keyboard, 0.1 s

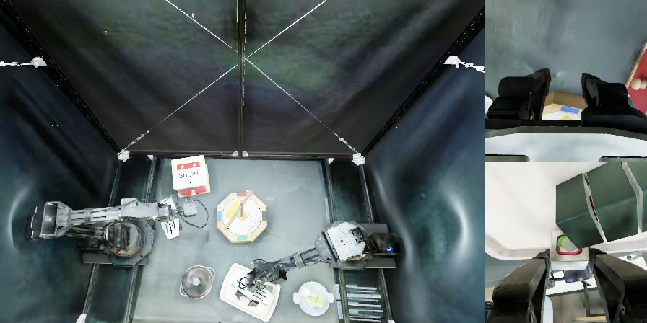R 17 1216 -15, -19 91 -36, 88 0 -48, 38. L -250 1089 264, 18 98 5, -29 0 96, 35. Camera 1247, 1 90 44, 100 -1 0

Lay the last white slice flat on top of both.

R> r3 s1 x10 L> x1
